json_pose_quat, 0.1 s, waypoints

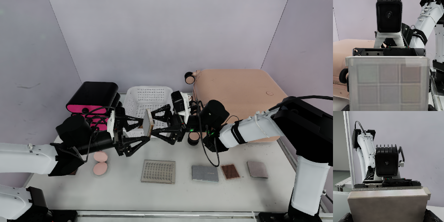R 194 46 309, -23 94 24, 97 24 0, 68. L 187 73 287, 25 -96 10, -97 -25 0, 68. Camera -166 0 682, 75 1 -67, 1 -100 0
{"right": {"position": [0.194, 0.046, 0.309], "rotation": [0.622, -0.381, -0.484, -0.484], "gripper": 0.068}, "left": {"position": [0.187, 0.073, 0.287], "rotation": [0.453, 0.532, -0.411, 0.585], "gripper": 0.068}}

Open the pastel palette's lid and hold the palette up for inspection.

{"right": {"position": [0.195, 0.045, 0.309], "rotation": [0.621, -0.380, -0.483, -0.486], "gripper": 0.054}, "left": {"rotation": [0.454, 0.528, -0.411, 0.588], "gripper": 0.065}}
